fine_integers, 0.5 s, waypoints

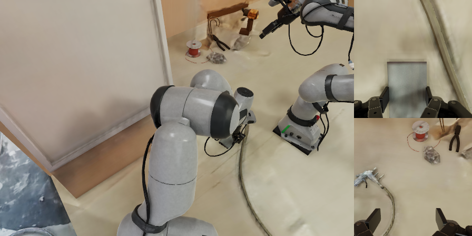R 345 -498 399, 48 0 -88, -2 -100 -1, 90. L 183 -126 8, 0 0 -100, -100 -9 0, 61. Camera -89 489 945, 47 -42 -78, -67 -74 0
34468,-49793,39876,-30400,399,-7717,8960,18307,-12572,809,23216,-21118,4,6122

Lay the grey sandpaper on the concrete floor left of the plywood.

34469,-49793,39879,-30400,400,-7718,8960,18759,-10514,4751,23205,-21138,25,3553
